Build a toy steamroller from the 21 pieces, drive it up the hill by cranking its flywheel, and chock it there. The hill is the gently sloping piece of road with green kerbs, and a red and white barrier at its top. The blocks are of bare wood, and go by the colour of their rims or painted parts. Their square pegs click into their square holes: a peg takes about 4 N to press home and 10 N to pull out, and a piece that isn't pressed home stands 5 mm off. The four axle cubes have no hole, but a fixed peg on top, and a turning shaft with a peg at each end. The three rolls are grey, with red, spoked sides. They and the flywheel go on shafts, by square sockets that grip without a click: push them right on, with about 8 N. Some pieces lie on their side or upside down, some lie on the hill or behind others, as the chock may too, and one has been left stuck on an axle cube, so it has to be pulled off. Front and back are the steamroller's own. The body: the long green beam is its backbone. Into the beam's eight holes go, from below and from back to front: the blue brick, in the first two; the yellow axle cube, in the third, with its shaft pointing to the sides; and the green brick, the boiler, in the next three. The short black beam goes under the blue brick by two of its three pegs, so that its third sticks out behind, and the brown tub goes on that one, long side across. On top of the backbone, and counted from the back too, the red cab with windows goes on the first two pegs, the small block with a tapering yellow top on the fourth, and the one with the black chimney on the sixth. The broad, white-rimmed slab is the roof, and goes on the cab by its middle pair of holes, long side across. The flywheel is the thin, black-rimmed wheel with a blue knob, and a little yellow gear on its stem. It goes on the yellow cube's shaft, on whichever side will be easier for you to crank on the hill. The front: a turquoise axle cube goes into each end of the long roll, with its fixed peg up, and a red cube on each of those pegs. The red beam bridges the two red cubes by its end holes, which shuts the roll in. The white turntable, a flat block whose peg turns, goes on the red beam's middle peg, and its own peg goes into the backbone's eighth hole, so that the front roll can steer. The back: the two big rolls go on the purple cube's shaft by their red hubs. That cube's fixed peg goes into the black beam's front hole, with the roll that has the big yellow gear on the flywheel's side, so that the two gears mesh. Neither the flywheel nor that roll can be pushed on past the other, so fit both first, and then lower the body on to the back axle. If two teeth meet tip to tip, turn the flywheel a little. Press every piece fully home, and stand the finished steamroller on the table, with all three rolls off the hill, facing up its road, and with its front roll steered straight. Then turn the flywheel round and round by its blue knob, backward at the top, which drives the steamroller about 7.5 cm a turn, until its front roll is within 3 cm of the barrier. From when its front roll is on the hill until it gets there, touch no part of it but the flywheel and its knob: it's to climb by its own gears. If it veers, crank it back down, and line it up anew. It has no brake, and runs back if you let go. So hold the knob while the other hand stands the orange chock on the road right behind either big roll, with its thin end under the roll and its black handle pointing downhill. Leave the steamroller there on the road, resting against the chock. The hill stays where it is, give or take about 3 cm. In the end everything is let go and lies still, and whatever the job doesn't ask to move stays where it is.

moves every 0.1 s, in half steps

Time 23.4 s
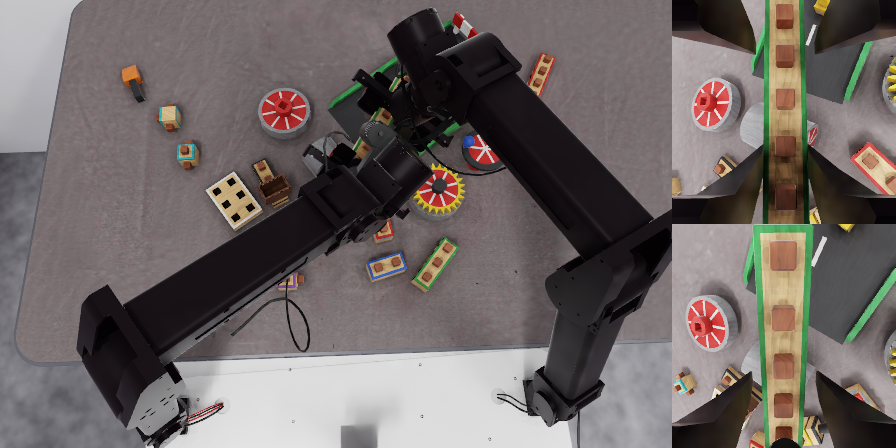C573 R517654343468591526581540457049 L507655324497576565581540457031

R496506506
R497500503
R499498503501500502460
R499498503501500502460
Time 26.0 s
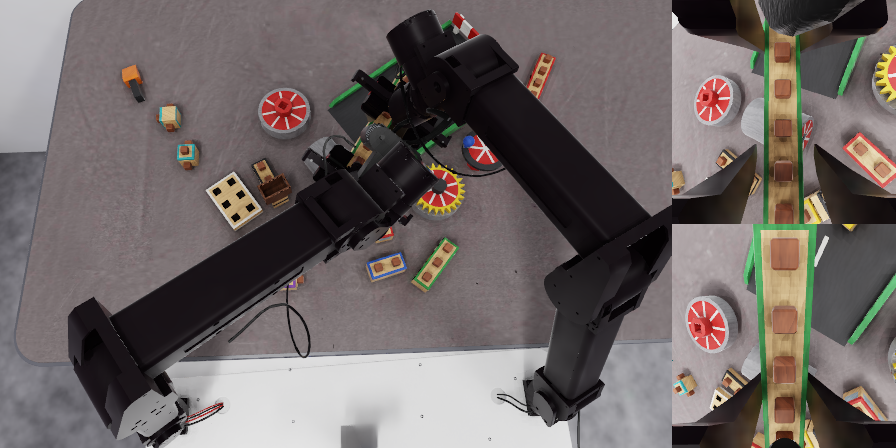C573 R517655343468591526581540457031 L507650320498577564581538456043

R558504505501502491490 L407446490494486485500
R597508506498502486490 L373468506492480480500
R618512504497502482490 L376482503493482477500
R625516495496502480490 L382490496497486476500
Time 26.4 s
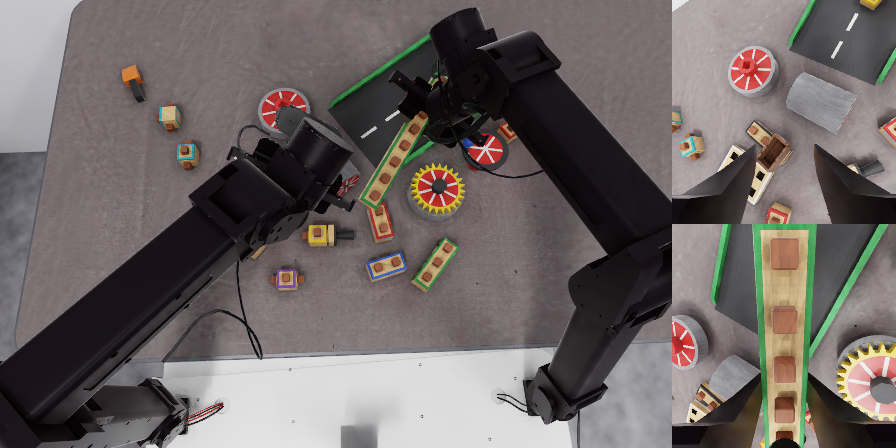C573 R535657343475594524583534455031 L483644319500580560591525466043

R622516487496500480490 L387490492500488474500
R618516478494498481490 L387494483505488474500
R617518474492498481490 L390498478507488474500
R616524466491498482490 L404500470509490475500
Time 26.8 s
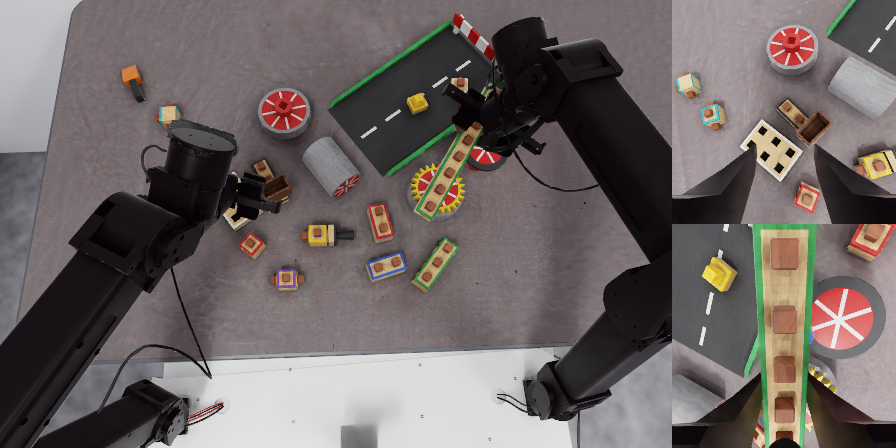C573 R557660339485597520585523453031 L460644315507578562597510477043

R613526460491498482490 L416502467511490478500
R610530451489498483490 L440502470510494483500
R605532445488498486490 L457502479510496487500
R598538439488498487490 L481498490508500493500
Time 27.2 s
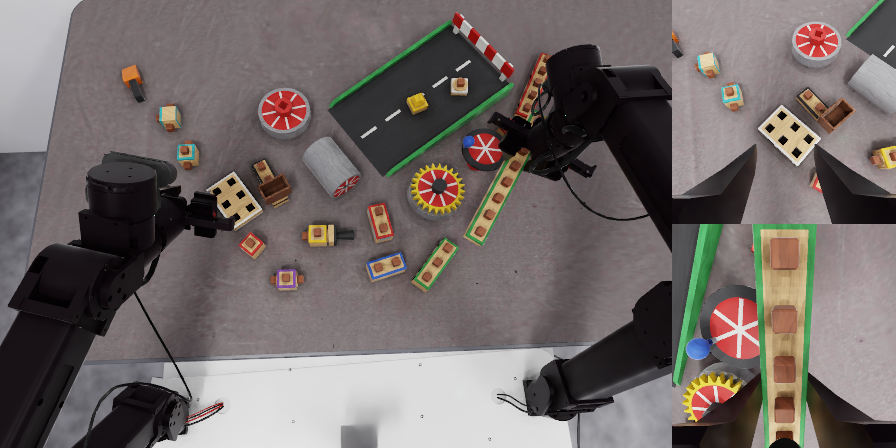C573 R577666330493599512586512451031 L448645309511574566599500484043

R592540435488498487490 L497494499506502498500
R584546429487496490490 L503494503
R578550427487496490490 L503496501
R564556433488496492490 L501496502
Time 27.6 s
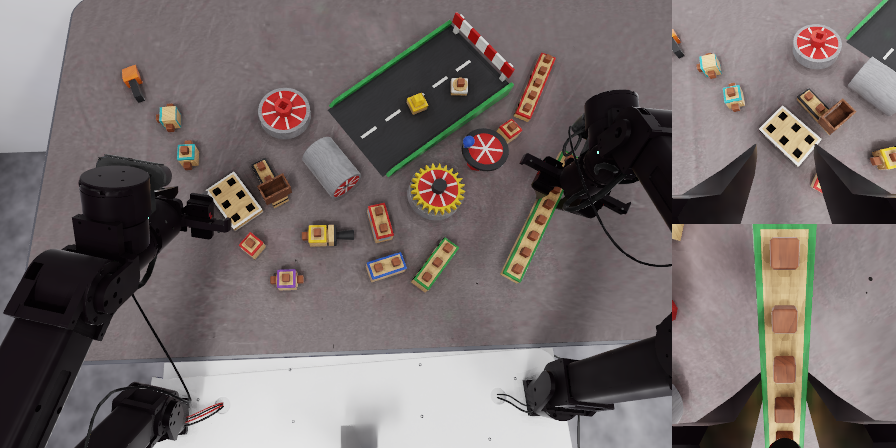C573 R592675316498600504587503450031 L448645309511574567599500484043

R550558443491496495490 L501494502
R528554469497496497490 L501496502
R513548490
R503534503
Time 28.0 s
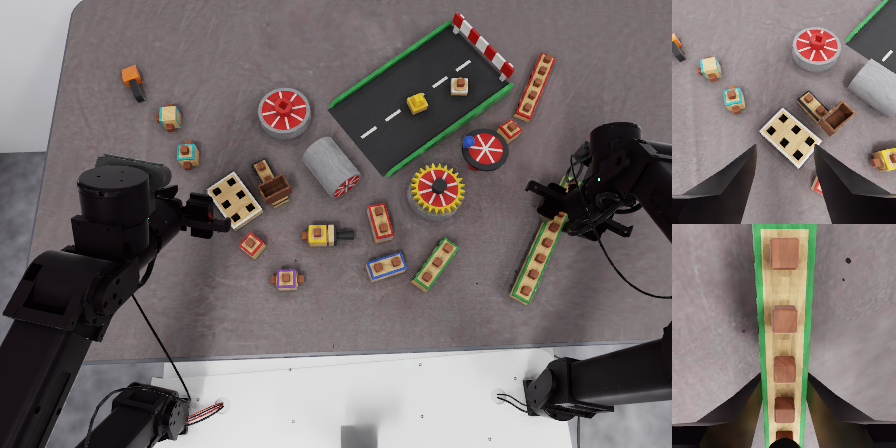C573 R597685310499600501587501451031 L448644309511573568599500483043

R500526500
R502516499
R501514497
R503512497
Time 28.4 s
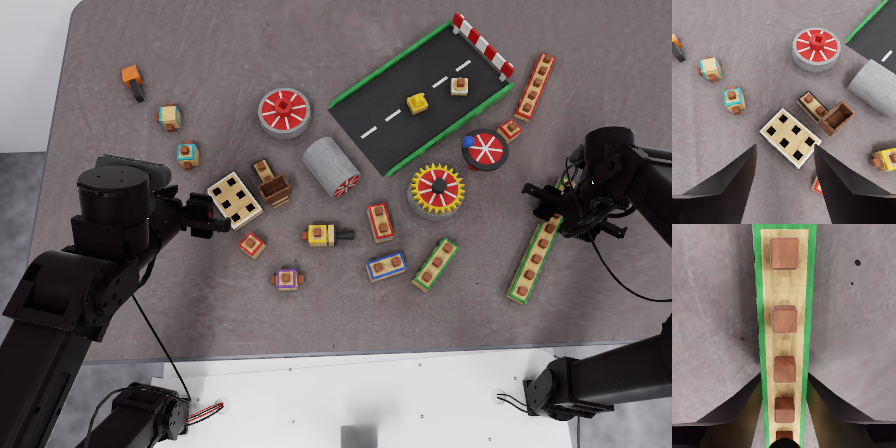C573 R597687310500600502587501452031 L448644309511573568599500483043

R502510495
R502506495
R502504495
R503504497
R503504497
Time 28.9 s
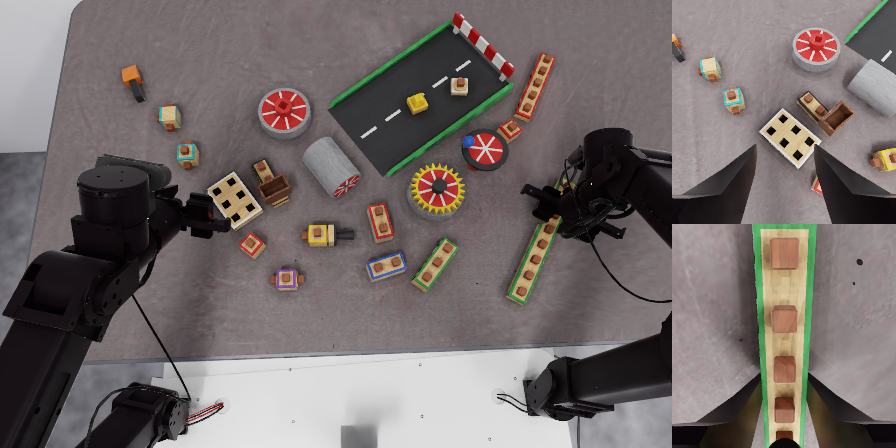C573 R597688310500600502588501452031 L448644309511573568599500483043

R502504495
R503502497
hold
hold
